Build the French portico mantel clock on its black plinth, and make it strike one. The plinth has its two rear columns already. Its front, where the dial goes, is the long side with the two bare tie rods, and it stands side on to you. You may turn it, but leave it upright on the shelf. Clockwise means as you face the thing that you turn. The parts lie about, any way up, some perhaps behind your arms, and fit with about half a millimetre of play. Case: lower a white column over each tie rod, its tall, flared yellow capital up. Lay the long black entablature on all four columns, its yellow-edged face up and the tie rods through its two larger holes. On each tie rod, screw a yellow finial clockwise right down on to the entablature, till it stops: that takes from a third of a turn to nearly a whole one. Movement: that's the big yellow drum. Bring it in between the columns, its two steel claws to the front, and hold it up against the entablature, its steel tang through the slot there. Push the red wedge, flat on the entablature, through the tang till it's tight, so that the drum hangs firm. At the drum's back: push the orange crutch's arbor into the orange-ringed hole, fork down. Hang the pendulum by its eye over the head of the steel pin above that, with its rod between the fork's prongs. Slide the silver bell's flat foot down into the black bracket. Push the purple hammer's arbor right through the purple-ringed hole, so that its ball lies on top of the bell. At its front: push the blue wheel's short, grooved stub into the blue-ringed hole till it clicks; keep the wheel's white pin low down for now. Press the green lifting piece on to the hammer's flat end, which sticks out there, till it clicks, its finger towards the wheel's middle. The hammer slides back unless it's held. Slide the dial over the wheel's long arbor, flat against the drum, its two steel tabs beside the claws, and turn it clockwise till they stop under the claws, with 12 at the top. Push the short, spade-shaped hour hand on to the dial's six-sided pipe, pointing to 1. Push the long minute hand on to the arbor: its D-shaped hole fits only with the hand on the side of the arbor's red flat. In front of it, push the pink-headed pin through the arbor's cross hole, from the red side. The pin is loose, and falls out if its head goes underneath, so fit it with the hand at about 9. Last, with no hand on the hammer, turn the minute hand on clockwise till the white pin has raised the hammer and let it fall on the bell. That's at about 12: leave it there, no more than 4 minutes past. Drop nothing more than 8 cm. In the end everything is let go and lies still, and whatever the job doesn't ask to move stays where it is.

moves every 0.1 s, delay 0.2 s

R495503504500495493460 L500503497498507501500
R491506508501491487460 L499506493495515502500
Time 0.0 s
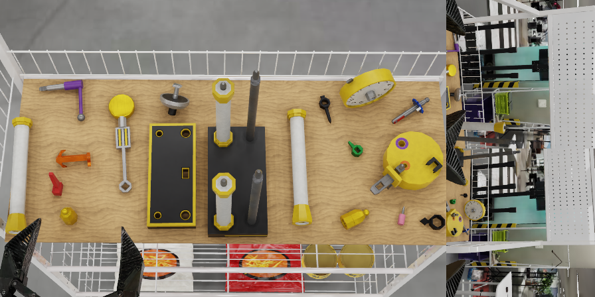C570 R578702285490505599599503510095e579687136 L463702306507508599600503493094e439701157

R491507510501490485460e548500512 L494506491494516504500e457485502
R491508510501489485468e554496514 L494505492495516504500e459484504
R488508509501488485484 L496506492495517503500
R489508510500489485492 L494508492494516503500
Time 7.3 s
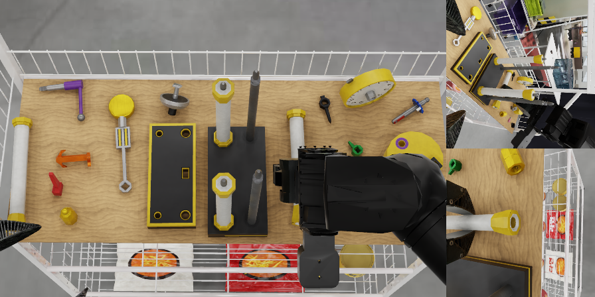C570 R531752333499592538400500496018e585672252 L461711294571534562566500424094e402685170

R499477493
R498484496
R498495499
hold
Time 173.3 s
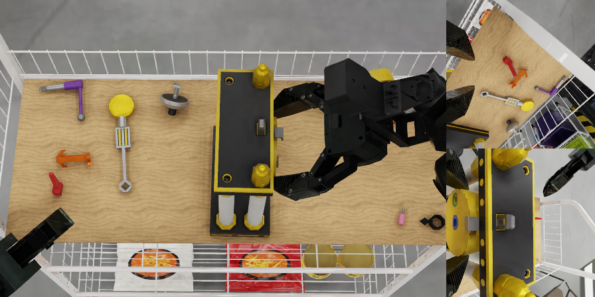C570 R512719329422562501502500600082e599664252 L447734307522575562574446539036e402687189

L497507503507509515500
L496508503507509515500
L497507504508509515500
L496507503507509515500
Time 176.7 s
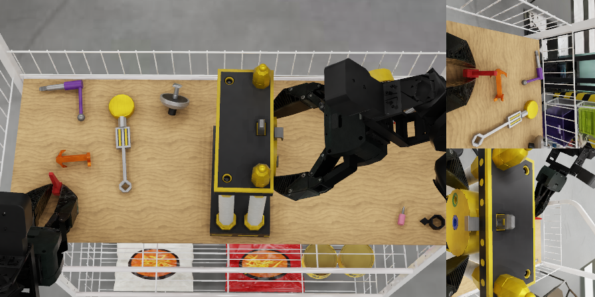C570 R512719329422562501502500600082e599664252 L442752325503561580600501496012e405689200

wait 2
L500496498500500500504
L500491497
L498482495
L498476492
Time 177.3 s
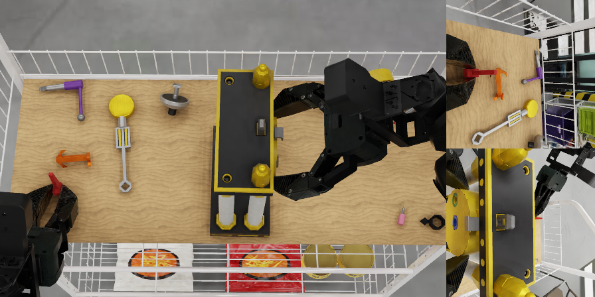C570 R512719329422562501502500600082e599664252 L442751325503561579600500496011e405689199

L499484495
L500495499
hold
hold
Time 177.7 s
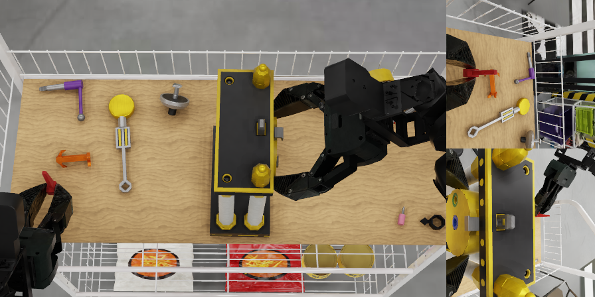C570 R512719329422562501502500600082e599664252 L442744323503560580600500496011e402686198

hold
L500492499498501502500
L500483498497503504500
L500481502497507508500
L500491501495510511500
L503497500493512512500
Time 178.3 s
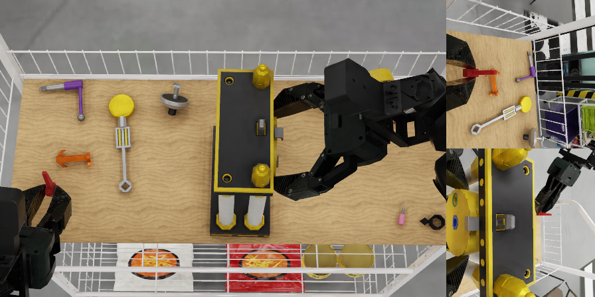C570 R512719329422562501502500600082e599664252 L442742322503564577600505492011e400684201

L502498500493512512500
L500498501493511512500
L499500500493511513500
L501499500493511512500
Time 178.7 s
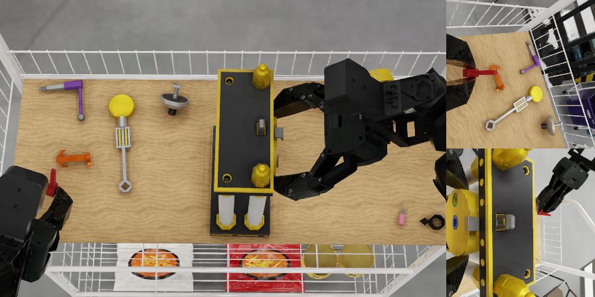C570 R512719329422562501502500600082e599664252 L442741321504573569595520474011e399678209

L503500499493512512500
L502499500493512512500
L502500500493511512500
L501499500493511512500
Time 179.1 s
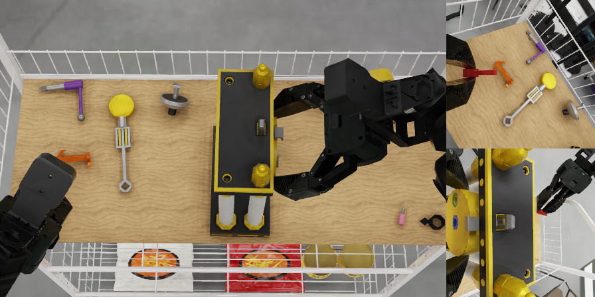C570 R512719329422562501502500600082e599664252 L442741320501581559584532455011e400674219

L502500499492511512500
L501500500493511513500
L502500500493512512500
L501500499493512512500
